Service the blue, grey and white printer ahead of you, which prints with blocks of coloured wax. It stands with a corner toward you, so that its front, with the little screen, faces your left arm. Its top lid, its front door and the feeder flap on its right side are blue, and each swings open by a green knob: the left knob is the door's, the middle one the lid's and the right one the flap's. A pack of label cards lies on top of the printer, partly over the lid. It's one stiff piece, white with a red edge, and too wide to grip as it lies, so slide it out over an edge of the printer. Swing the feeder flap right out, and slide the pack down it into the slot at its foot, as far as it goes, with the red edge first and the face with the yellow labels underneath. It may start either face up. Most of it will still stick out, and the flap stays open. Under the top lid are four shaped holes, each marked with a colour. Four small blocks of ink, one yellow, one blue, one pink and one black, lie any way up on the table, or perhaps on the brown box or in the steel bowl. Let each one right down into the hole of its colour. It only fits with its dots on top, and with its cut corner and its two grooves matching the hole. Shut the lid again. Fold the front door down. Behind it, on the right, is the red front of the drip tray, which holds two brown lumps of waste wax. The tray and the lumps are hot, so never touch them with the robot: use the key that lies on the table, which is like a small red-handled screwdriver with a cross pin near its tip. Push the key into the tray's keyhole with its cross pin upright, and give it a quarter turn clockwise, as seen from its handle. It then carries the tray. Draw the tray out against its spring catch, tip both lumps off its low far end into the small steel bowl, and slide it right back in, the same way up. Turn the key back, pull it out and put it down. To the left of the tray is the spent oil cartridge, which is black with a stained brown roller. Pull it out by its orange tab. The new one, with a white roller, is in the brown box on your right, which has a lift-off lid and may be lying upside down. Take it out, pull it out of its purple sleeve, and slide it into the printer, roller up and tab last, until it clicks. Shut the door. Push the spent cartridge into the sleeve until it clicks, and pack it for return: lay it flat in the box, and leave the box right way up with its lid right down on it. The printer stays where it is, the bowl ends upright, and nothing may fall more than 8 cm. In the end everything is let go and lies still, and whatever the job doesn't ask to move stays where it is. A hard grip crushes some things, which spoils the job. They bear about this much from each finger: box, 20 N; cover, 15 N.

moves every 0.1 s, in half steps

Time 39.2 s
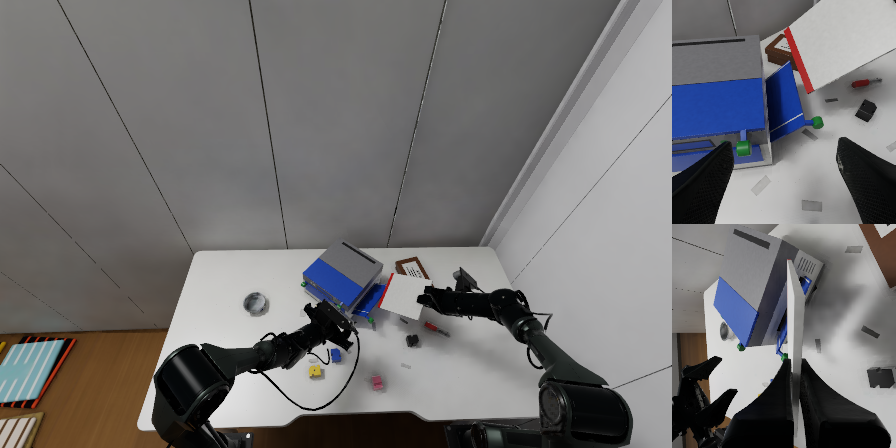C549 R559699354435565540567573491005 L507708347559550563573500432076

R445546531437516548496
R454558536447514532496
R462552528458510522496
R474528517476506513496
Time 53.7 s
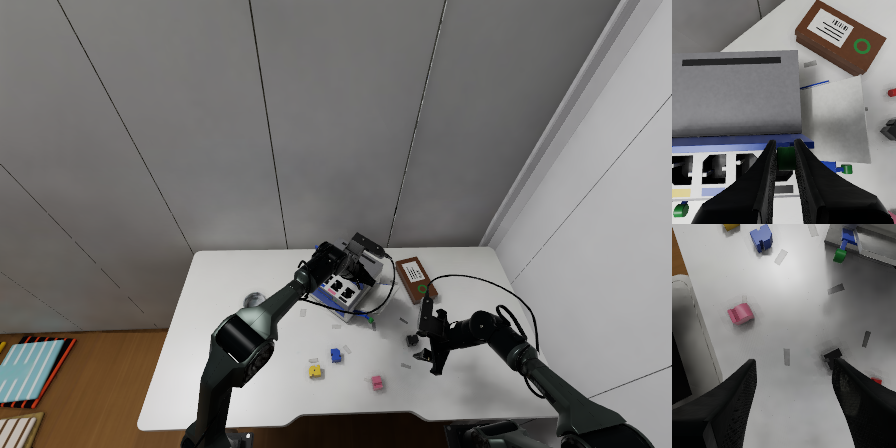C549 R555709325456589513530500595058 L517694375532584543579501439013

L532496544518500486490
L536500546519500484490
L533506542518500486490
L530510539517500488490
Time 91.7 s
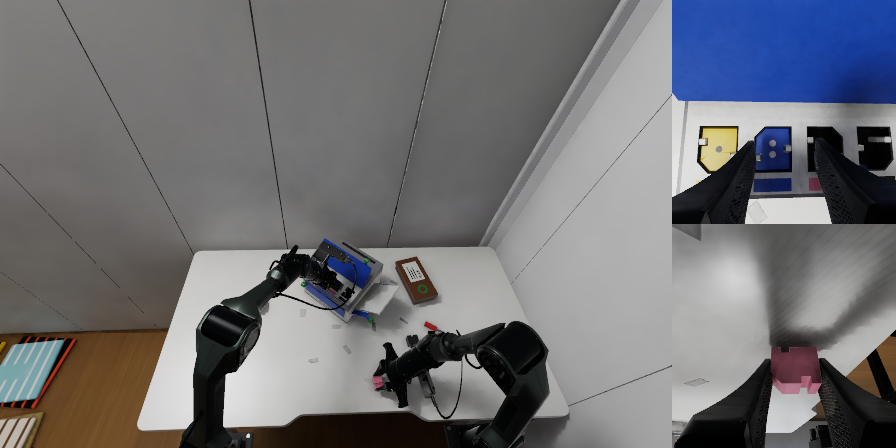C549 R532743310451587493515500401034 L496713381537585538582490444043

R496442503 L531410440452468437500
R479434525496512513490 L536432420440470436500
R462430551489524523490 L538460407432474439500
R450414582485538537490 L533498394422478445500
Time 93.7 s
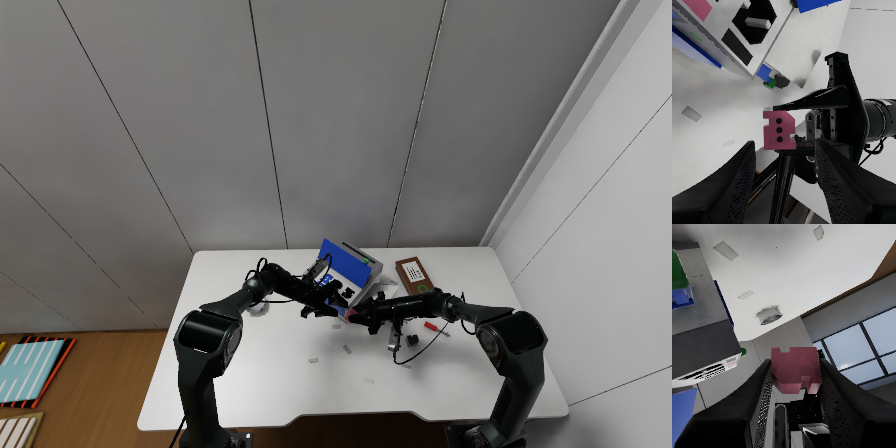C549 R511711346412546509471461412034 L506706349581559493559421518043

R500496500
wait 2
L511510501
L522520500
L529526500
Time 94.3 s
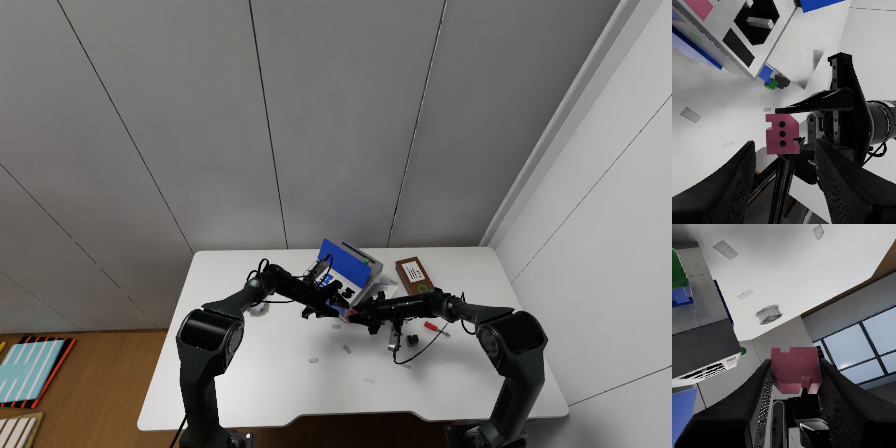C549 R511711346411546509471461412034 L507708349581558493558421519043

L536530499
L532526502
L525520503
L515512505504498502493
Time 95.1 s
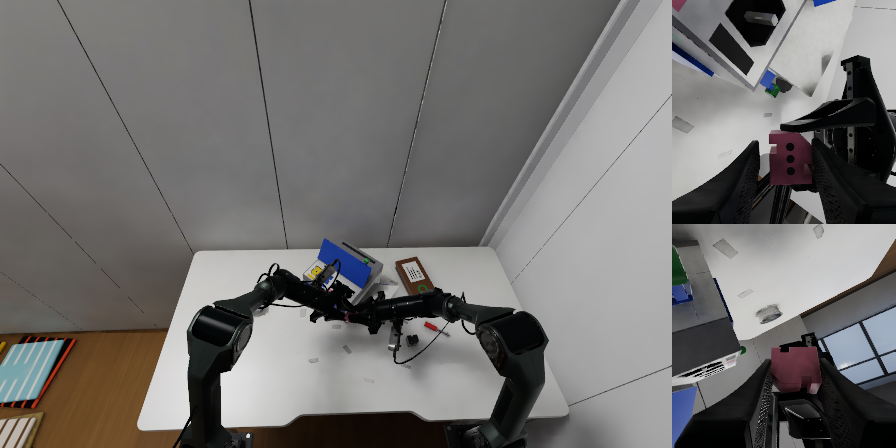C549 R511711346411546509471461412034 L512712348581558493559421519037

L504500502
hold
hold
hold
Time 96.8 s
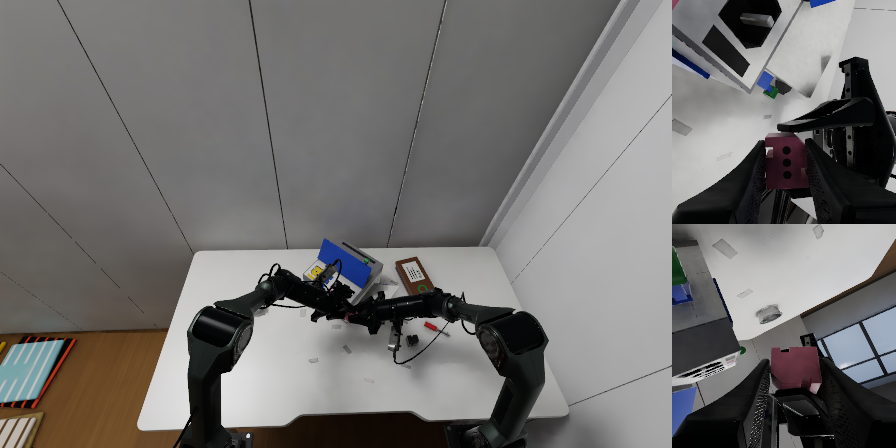C549 R511711346411546509472461412042 L513712349581559494559421518028

R516492499500500500510
R532484498
R541480493
R546484487
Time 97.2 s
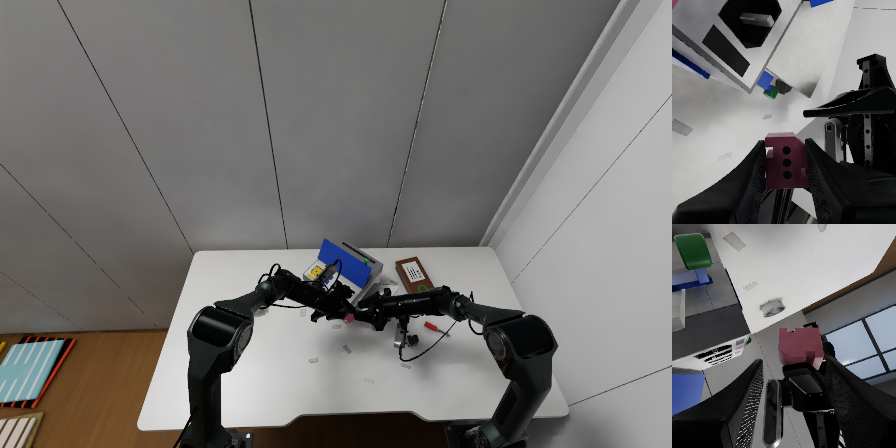C549 R516707348411545511470462412047 L513712349581559494559421518028

R545494466511484485510 L497476521526514510490
R544500450526470475510 L492452540551530522490
R555514440541454460505 L480452561568538535490
R567526439553446450500 L472460568574540544490
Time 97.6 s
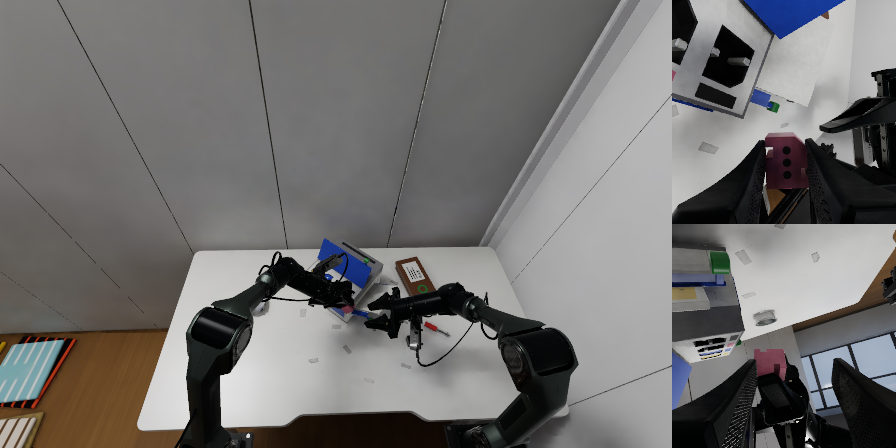C549 R524705341416555505481480404057 L510708355572569498569428489028

R577546450558440444500 L466482577572538552490
R580564463560438440500 L463498587570536558490
R581576479557434441500 L464508603568536561490
R582582491554432442500 L465518614565534562490
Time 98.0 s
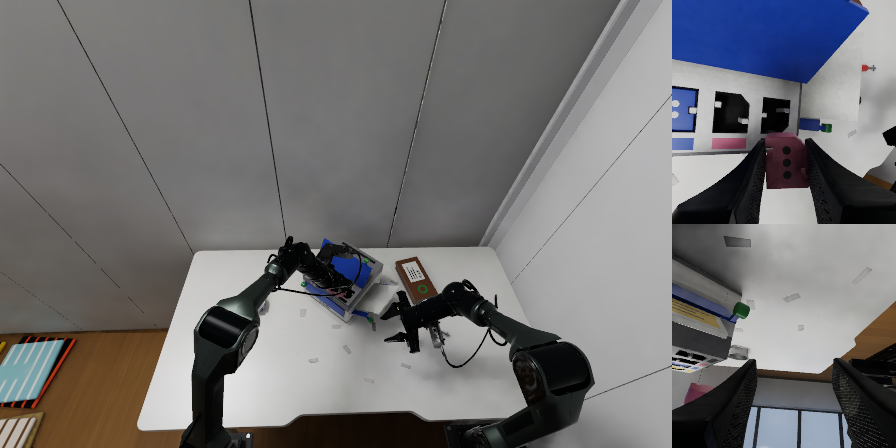C549 R537713336436577500514512402057 L504708369548587513579464450028

R575580500554428444500 L478526583545522541490
R574578509553424445500 L489530546525510521490
R571574514549420448500 L501524521511504505490
R569572518546418446500 L508516511506500501490
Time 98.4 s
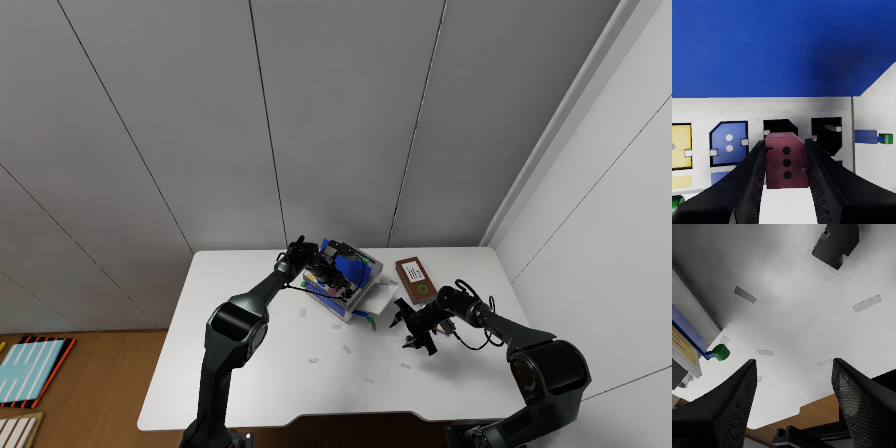C549 R548724336460591501557526422057 L501713376536591521578482440028

R567566519543416447500 L507506508
R565558522542414449500 L506500505
R561550520541412451500 L505496507
R555544520541412451500 L505494507
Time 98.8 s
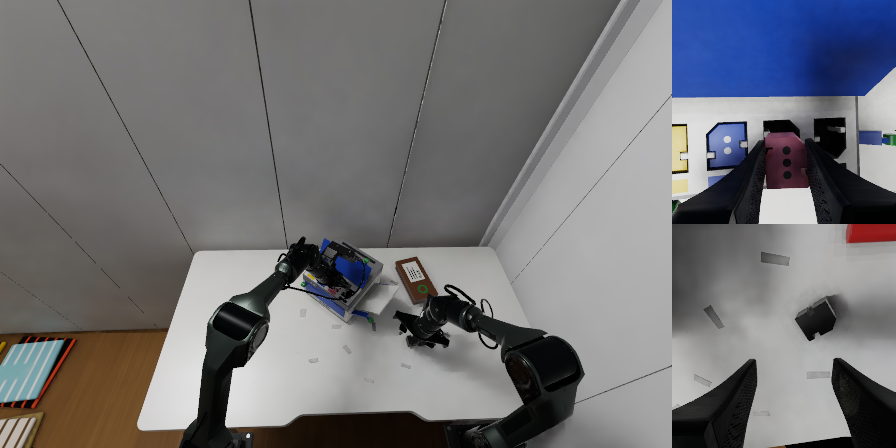C549 R559732339483598510590519462057 L501715376536591521578482440028

R541536515537416456500 L505492507
R527526513533422463500 L505492507
R512516512526436475500 L506494505
R502510510522448482500 L505494504
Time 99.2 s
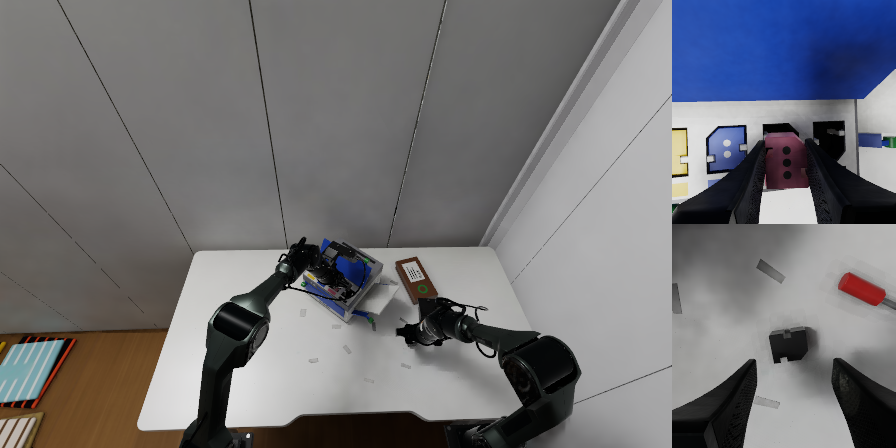C549 R565736340497598520600503500057 L502714377536591522578483440028

R496504509513466491500 L503496504
R494502508509480495500 L501496503
R492500507507488499500 L499496502
R493500505504490500500 L499496502
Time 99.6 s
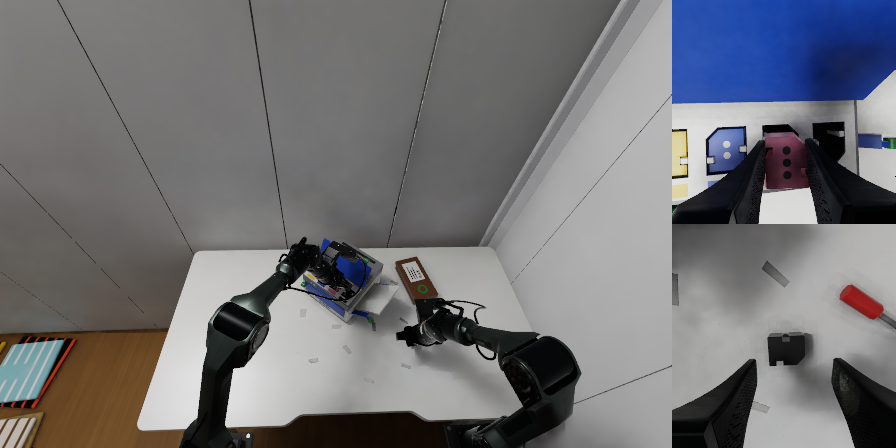C549 R565736341498597523600500509057 L502714377536590522578483440028

R491502505504492500500 L499496502
R492502503504492500500
R494502504504494502500
hold
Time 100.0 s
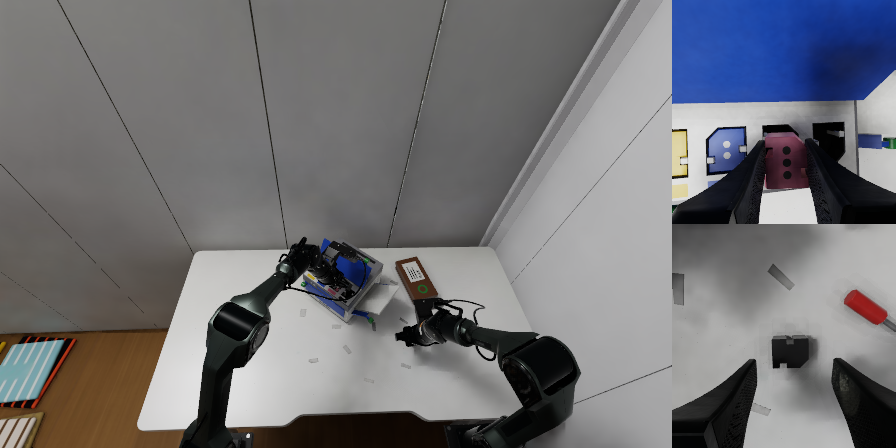C549 R564736341497597525599500511057 L502714377536590522578483440028

hold
hold
hold
hold
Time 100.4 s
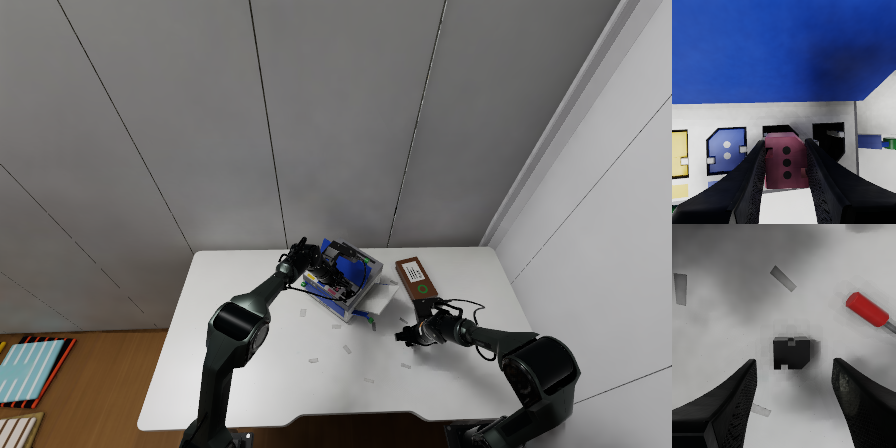C549 R564736342496597525599500512057 L502714377536590522578483440028

L501502503
L500504504499500502490
L500508504
L499514502
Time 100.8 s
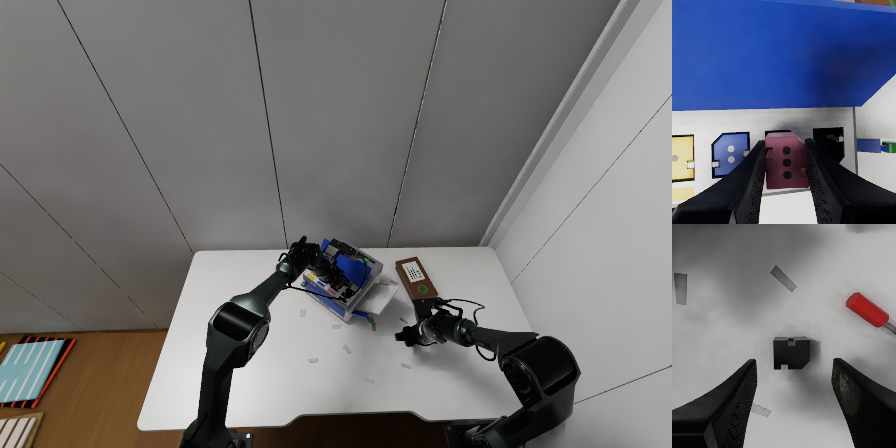C549 R564736342496597525599500513057 L503713378537590524578484440028

L499520497
L499520497
L499518497
L499514497
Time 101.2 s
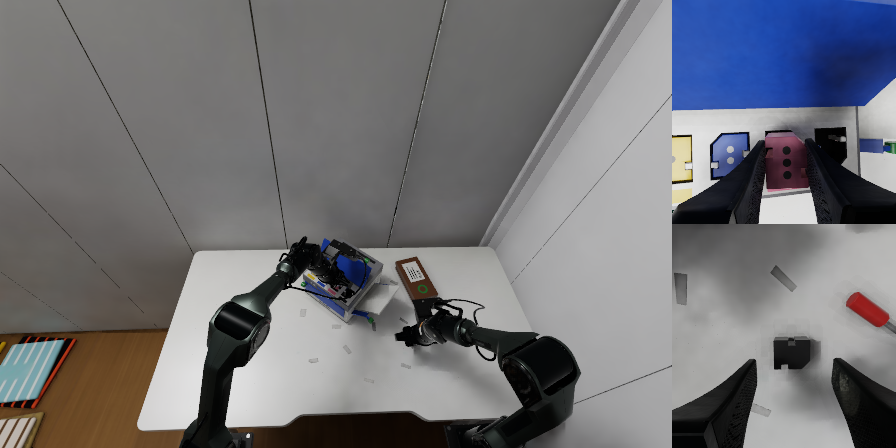C549 R564736342496597525599500513057 L503714378536590523578484440028

L499514497
L499514497
L499514497
L499512497
L501508498
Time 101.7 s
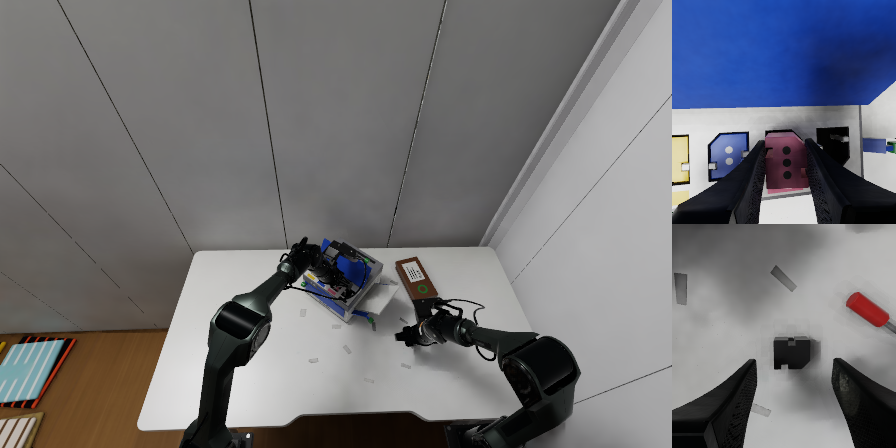C549 R564736342496597525599500513057 L502715378536591522578484440028

L501504498
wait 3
L500500500
L502502501
L501502503
L498502504
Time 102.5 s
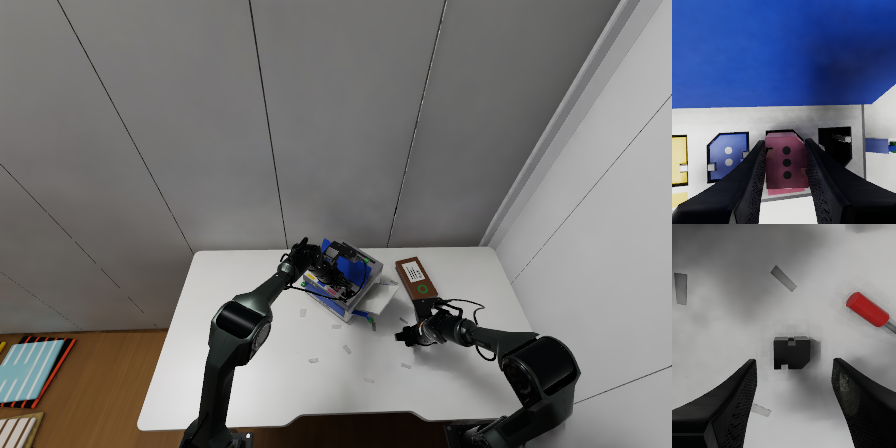C549 R564736342496597525599500513057 L502716378536591522578484440028

L497500505502502501490
L496500505503500504490
L496500505507500508490
L498500504511500514490
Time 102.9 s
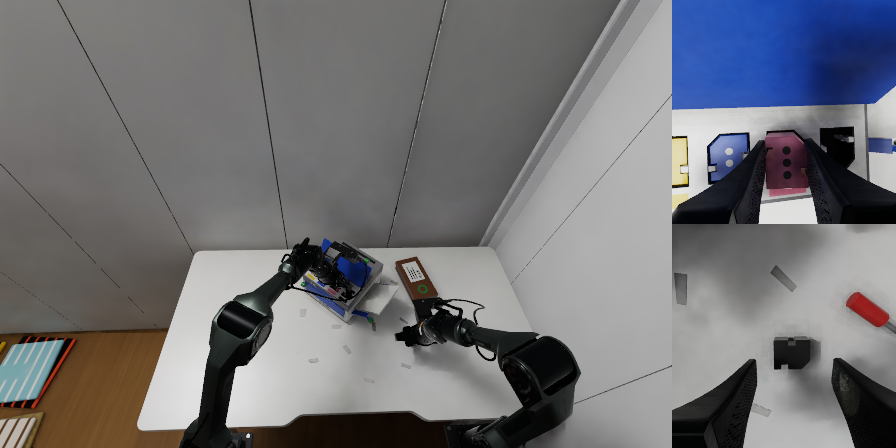C549 R564736342496597525599500513057 L502717378533591523578487439028

L501500503515498516490
L499500502516498517490
L499498502514498513490
L500496500511498510490
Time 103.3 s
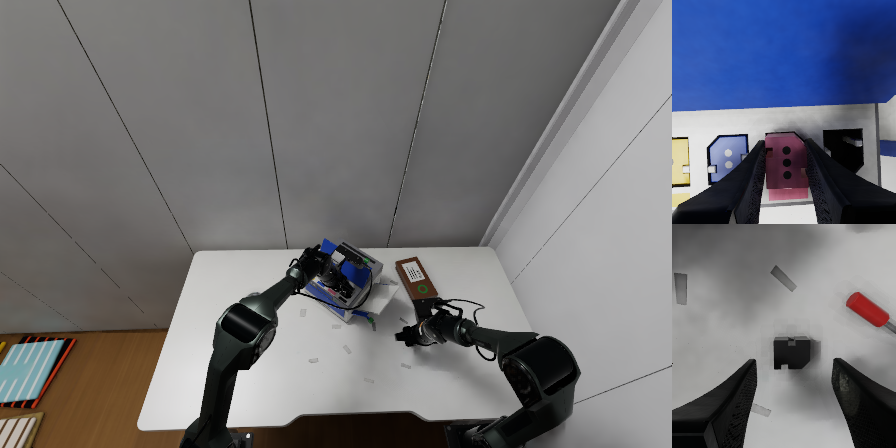C549 R564736342496597525599500513057 L503718378525592529579499438028

L500492500506498505490
L499490502
L499490502
L499492502
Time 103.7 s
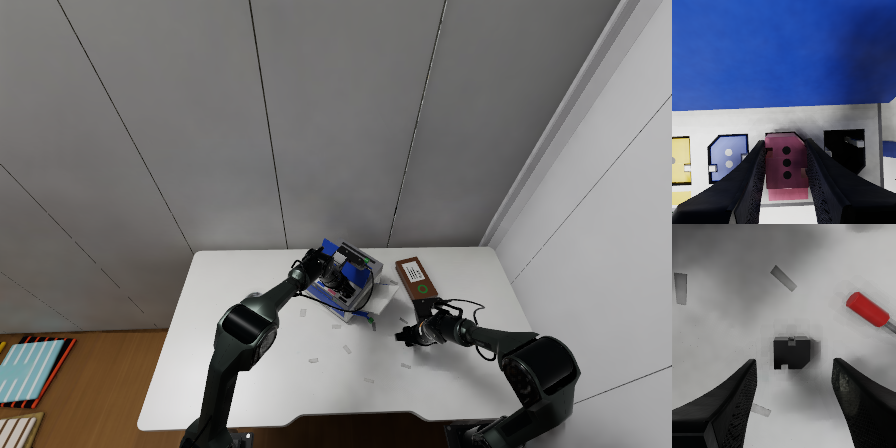C549 R564736342496597525599500513057 L503718378523592531579501439028

L500492500
L500492500
L500494500
hold
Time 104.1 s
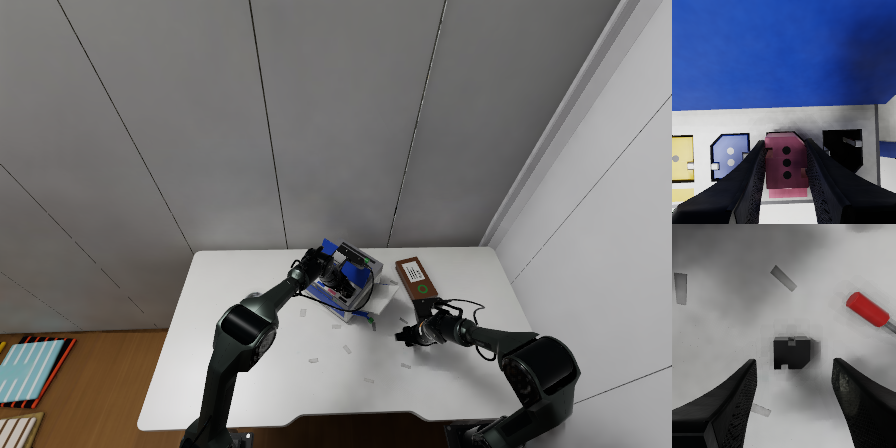C549 R564736342496597525599500513057 L503717378523592532579501439028

hold
hold
L500500500500500500514
L500500500500500500513
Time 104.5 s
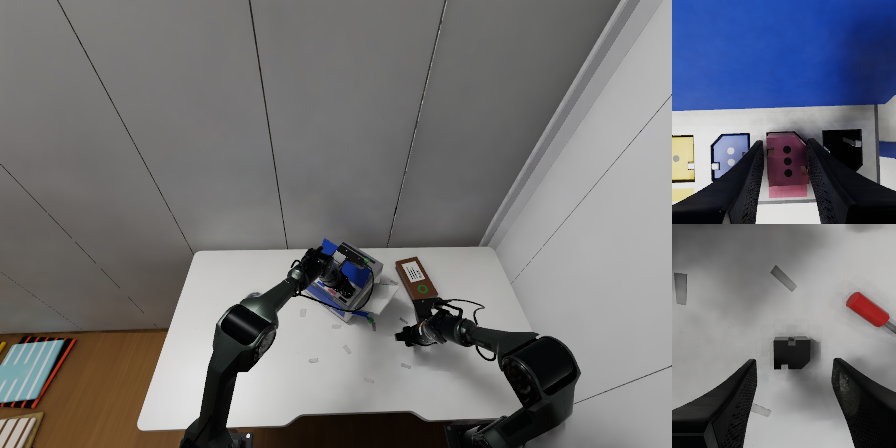C549 R564736342496597525599500513057 L503717378523592532579501439035

L500500500500500500508
hold
hold
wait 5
R500514500
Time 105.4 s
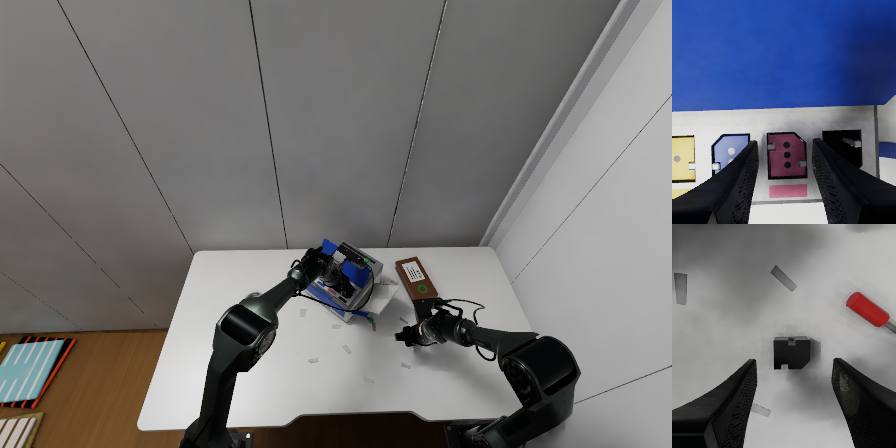C549 R564736341496597525599501513057 L503717378523592532579501439039

R499530502
R500542504
R501546507
R500538509
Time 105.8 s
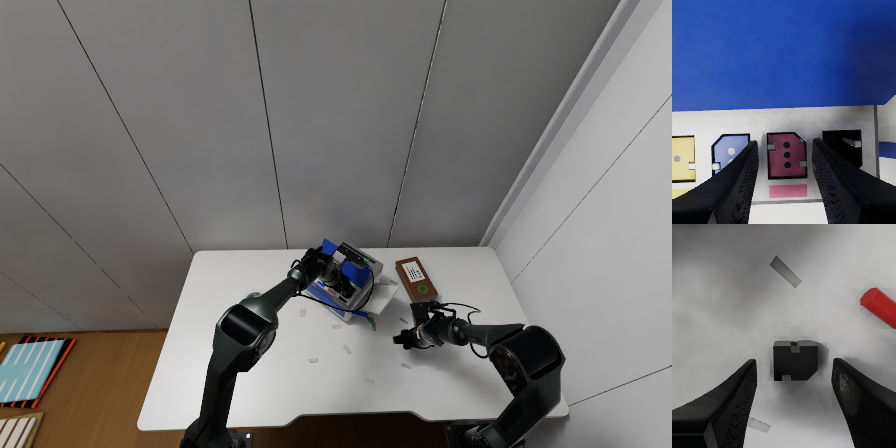C549 R563743342496597525599501513057 L503717378523592532579501439039

R501528507
R502514505501500498490
R503506504501500498490
R504502502501500498495
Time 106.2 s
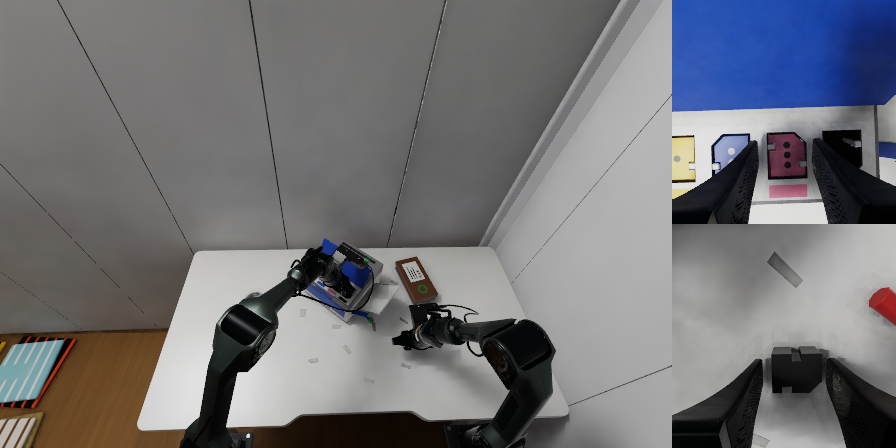C549 R563746342497597525599500512048 L503717378523592532579501439039

R501500503
hold
hold
R501498503500498500493
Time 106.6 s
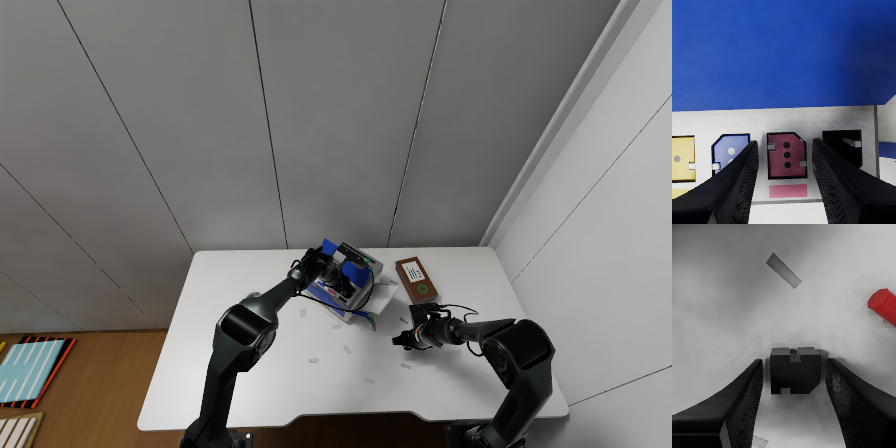C549 R563746342497597525599500513046 L503717378523592532579501439039

R501498503500500500493
R500498500
hold
hold
hold
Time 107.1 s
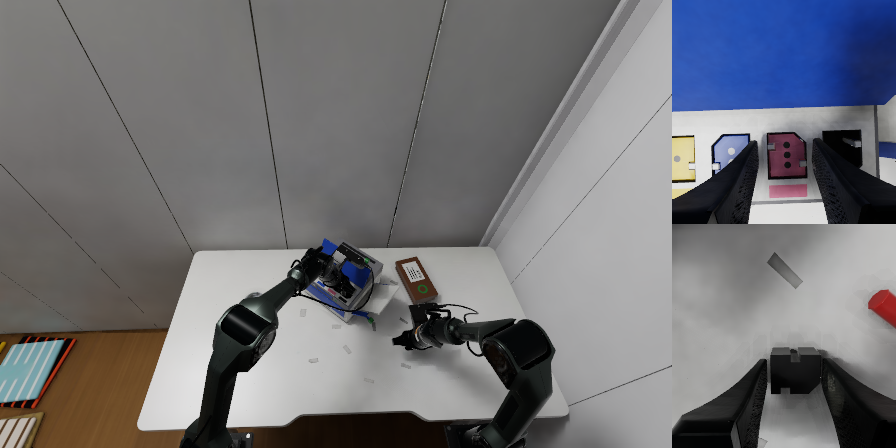C549 R563746342497597525599500513041 L503717378523592532579501439039

R499498502500500500483
R499500502500500500483
R501500503500500500491
R501498503500500500491
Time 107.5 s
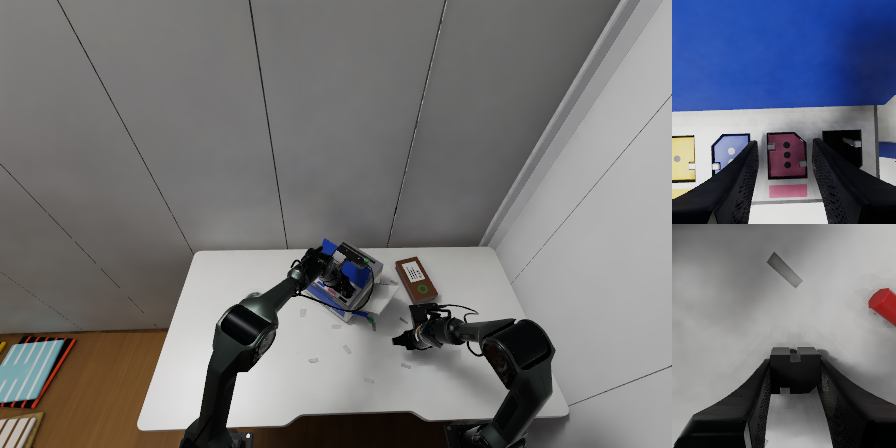C549 R563746342497597525599500513034 L503717378523592532579501439039

R501500503500500500491
R501500503
R499498502
R500500500
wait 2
R500482500 L496492471485490489505
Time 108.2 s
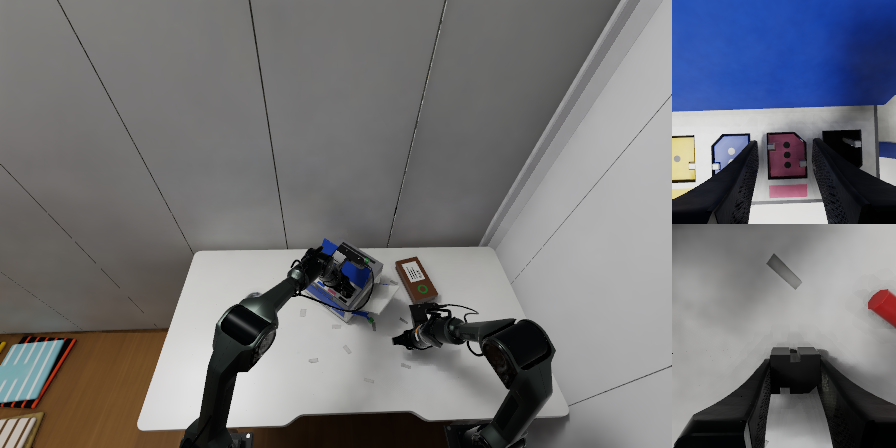C549 R563746342496597525599500513034 L503717377523592531579501439040

R500464500 L494484444474480476505
R500450500 L493468412458468462500
R500444500 L495454395450460452500
R496450505510478498490 L502440390446456445500
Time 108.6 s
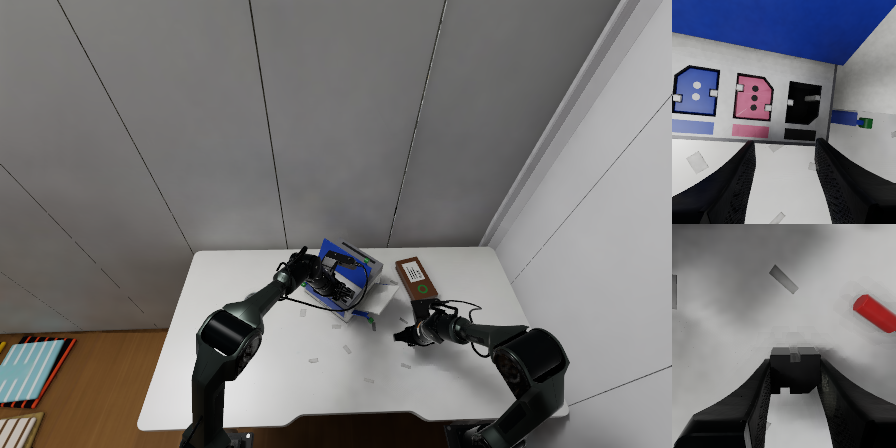C549 R563739343497597525599500513034 L501712363537592516586473456043

R489456508519456493490 L509432389444456442500
R481456511529432490490 L514422396445456438500
R477454511537418487490 L519414400448458437500
R468450511543410485490 L518404411451458436500
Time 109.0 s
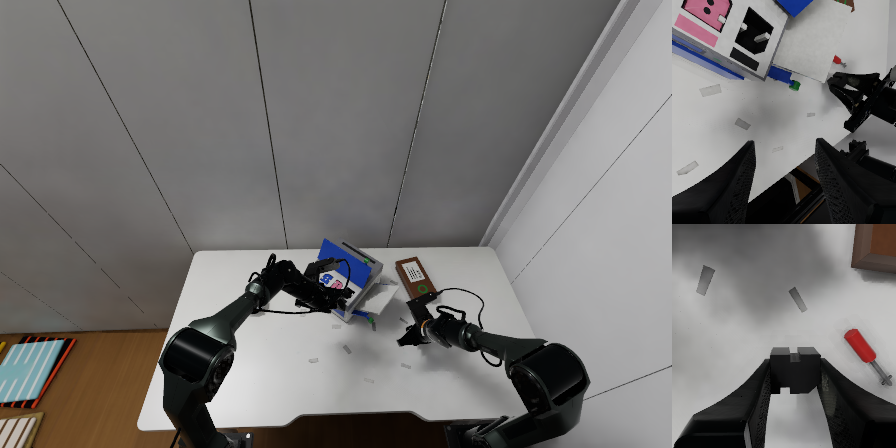C549 R562732345491593537589491545034 L502700346562578504578438492043

R462446510545408484490 L519398418451458435500
R454444509547408480490 L515390427452460433500
R447440508549408481490 L510386438456460430500
R440436505553410481490 L505392453463464434500
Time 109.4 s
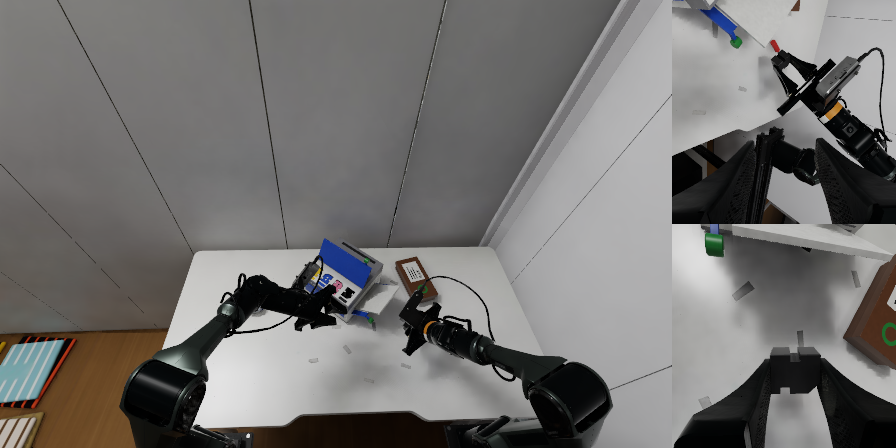C549 R556723347478583551555467576034 L504684333585553505550418527043

R435434502555412482490 L499398464468466438500
R431432496557414483490 L496418476475474450500
R428430492561416483490 L494436484483480461500
R427426490563420484490 L496460494492490476500
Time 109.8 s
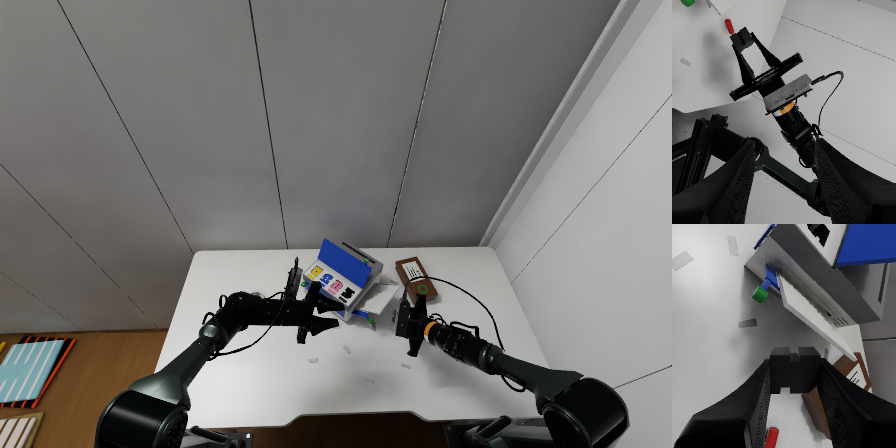C549 R545712348459569560511439578034 L504673329594532514523413544043

R425422486565422485490 L498476499495496487500
R423420481565424485490 L500486500499498493500
R424418474569424482490 L500488500499500493500
R425418471571426481490 L500490500
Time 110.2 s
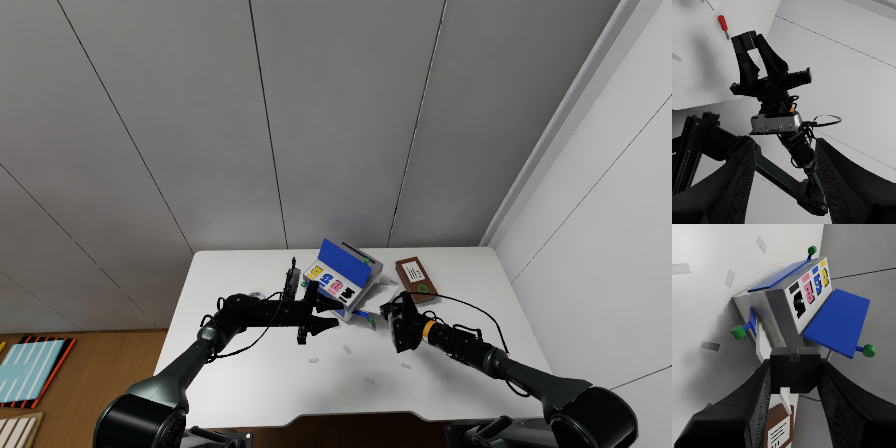C549 R534701346441554560475417549034 L503671329594530514520413546043

R426414469573426482490 L500490500
R427412467577428483490 L500494500
R429412464577430483490
R433414459578434484490
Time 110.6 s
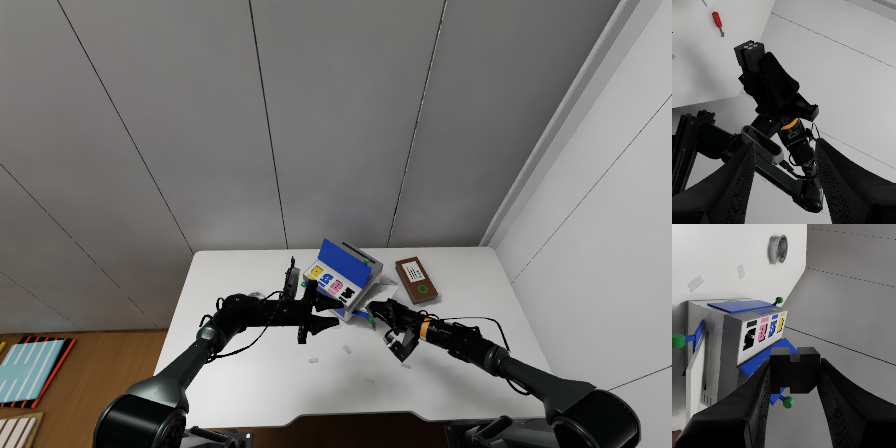C549 R523689342424539552454411499034 L503670329595527514518413545043

R438418457580436485490
R444422451581436488490
R448426446581436488490
R456438444574442489490
